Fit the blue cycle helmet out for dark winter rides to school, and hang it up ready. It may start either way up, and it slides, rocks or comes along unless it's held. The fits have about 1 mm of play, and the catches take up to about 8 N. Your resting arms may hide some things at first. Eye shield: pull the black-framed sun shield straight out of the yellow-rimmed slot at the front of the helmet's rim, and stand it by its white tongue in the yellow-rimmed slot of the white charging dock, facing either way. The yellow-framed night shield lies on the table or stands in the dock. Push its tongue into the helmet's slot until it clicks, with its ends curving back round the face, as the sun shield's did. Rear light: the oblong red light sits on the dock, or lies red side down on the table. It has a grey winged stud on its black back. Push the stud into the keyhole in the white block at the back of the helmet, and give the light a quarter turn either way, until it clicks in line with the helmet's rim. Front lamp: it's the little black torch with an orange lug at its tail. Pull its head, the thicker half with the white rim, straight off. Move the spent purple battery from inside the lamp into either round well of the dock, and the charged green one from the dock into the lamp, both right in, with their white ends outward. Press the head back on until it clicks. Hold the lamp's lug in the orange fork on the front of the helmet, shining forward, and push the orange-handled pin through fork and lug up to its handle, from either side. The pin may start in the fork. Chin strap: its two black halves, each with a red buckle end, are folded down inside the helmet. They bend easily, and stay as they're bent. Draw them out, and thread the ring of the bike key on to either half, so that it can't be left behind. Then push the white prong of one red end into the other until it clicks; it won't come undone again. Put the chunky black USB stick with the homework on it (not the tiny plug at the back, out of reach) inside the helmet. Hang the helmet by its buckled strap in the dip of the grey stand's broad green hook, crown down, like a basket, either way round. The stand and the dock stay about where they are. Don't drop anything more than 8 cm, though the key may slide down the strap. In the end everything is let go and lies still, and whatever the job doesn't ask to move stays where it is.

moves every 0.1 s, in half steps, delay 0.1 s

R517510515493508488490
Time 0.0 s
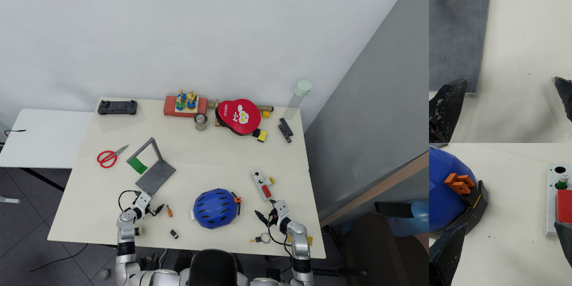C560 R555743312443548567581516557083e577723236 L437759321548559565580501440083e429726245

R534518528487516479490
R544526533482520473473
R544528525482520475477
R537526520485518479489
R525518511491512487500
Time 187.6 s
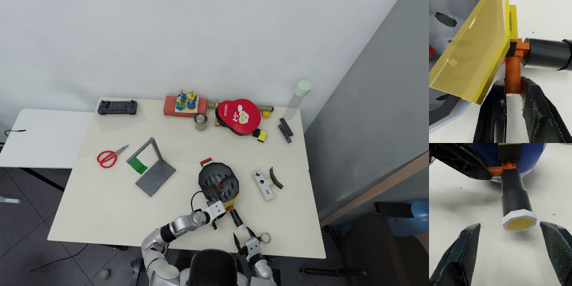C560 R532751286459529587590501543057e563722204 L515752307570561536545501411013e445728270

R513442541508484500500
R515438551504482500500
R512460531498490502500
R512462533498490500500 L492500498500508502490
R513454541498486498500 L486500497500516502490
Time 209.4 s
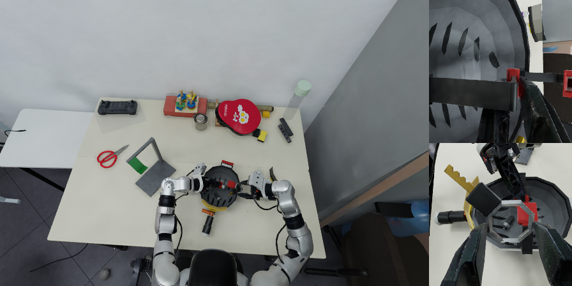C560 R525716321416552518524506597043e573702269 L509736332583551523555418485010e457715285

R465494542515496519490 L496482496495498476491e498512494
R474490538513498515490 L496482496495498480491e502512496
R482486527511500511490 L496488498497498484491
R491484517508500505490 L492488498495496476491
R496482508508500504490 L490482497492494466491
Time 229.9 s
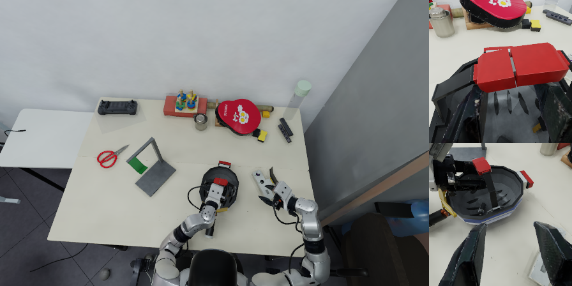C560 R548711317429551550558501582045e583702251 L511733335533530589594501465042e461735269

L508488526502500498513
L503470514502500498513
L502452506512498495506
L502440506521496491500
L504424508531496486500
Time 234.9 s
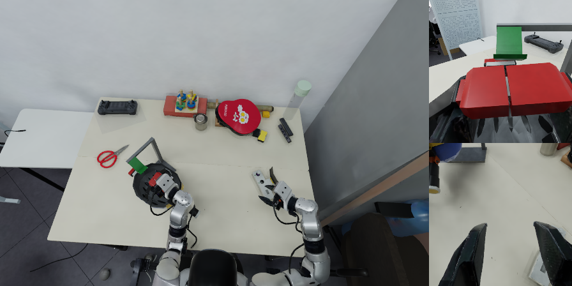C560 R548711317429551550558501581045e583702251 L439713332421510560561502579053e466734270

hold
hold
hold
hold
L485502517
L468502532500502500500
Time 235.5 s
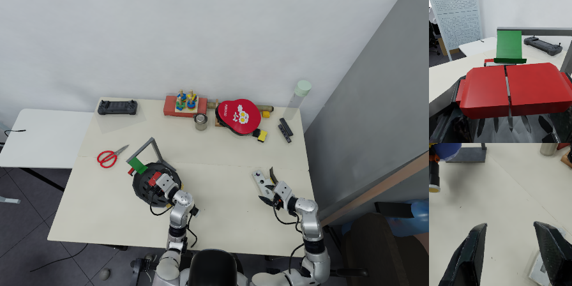C560 R548711317429551550558501581045e583702251 L438712332420510560560502580053e465733271

L459506545
L459510549
L463508542
L466508534
L468506530
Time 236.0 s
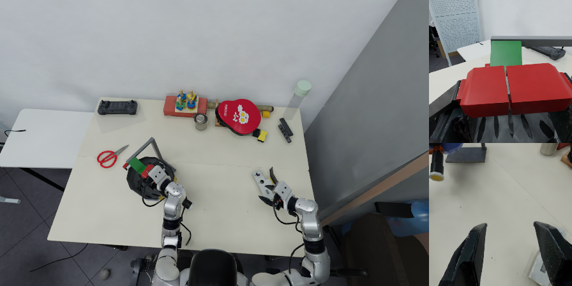C560 R548711317429551550558501581045e583702251 L429713341421510560561503579053e461730274

L468504530
L472506526
L475508520
L479508517
L479506517
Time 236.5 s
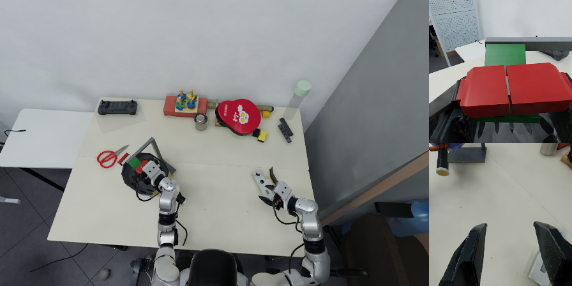C560 R548711317429551550558501581045e583702251 L423716345421511560561503579053e458728276

L487502513
L493504508
L496504504
L498508504
L498512502
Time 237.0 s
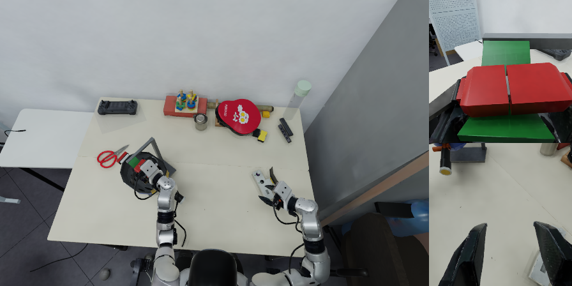C560 R548711317429551550558501581045e583702251 L421718347421511560561502579053e457728276

L498510502
L500512500
L500516500
L500516500
L500512500
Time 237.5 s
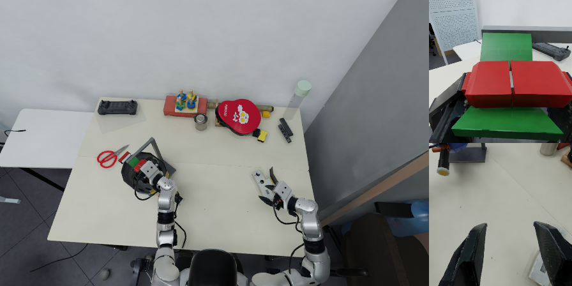C560 R548711317429551550558501581045e583702251 L421719347421510560561500579053e457729275

L500512500
L500512500
L500510500
L500510500
L500510500
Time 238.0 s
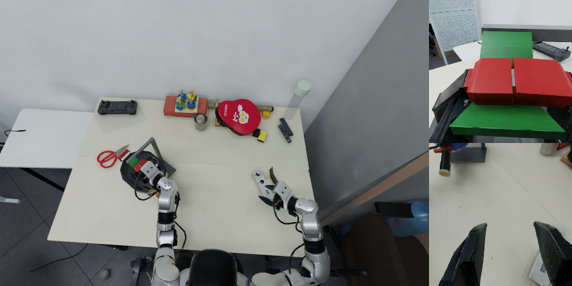C560 R548711317429551550558501581045e583702251 L421719347421509560561500579053e457729275

L500510500
L500508500
L500506500
L500504500
L500504500
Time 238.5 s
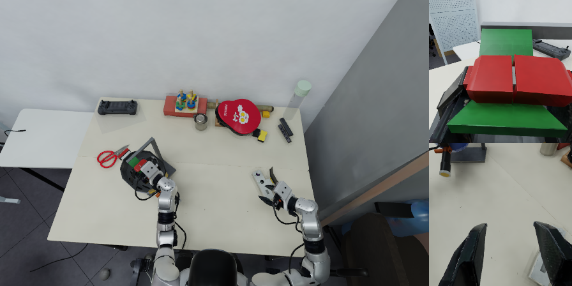C560 R548711317429551550558501581045e583702251 L421720347421510561561501579053e458730274

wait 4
L517500487
L532498474
L542492465
L544486465
L542482463
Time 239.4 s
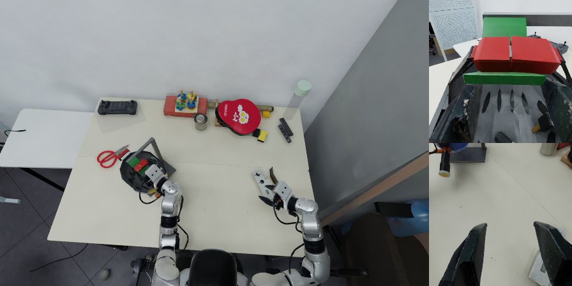C560 R548711317429551550558501581045e583702251 L428720342421510561561501579054e460732272

L542480463
L540480465
L534482472
L529486476
L515492485
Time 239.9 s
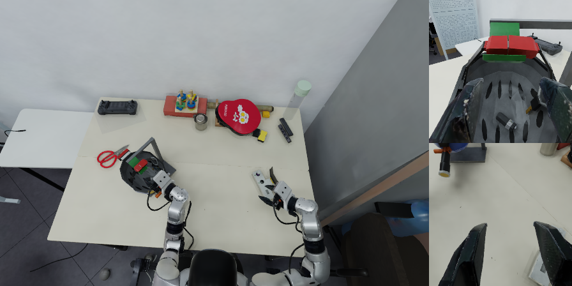C560 R548711317429551550558501581045e583702251 L436716336421510561561501579054e464734270

L513494487
L513496487
L515496487
L513496487
L511496487
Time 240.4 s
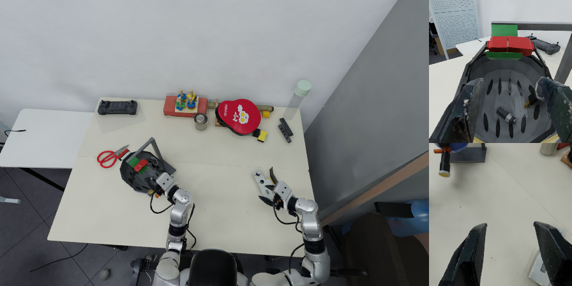C560 R548711317429551550558501581045e583702251 L439715334422510561562501579054e466735270

L511496487e524504493
L509498489e524504493
L504498492
L498496496
hold
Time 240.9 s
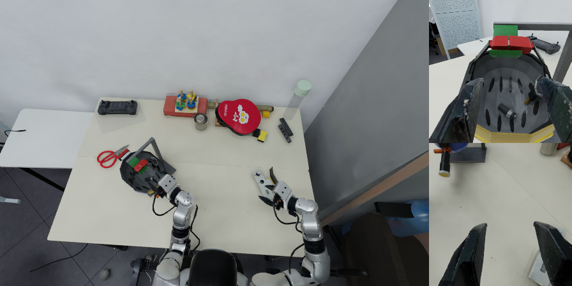C560 R548711317429551550558501581045e583702251 L441714332421510561561501579054e469735269

hold
hold
hold
hold
hold
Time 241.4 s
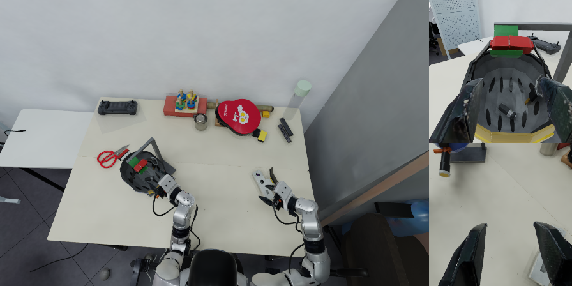C560 R548711317429551550558501581045e583702251 L441714332421510561561501579054e469735269

hold
hold
hold
hold
hold
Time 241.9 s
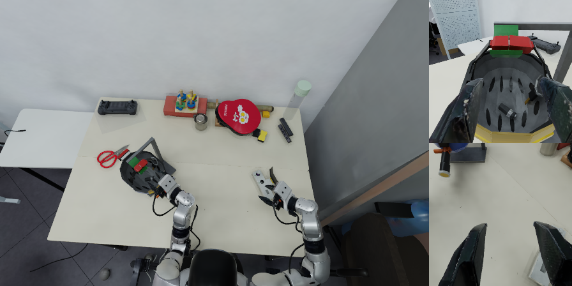C560 R548711317429551550558501581045e583702251 L441714332421510561561501579054e469735269

hold
hold
hold
hold
hold
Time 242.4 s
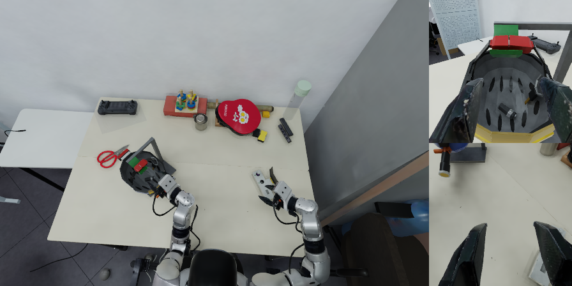C560 R548711317429551550558501581045e583702251 L441714332421510561561501579054e469735269

done
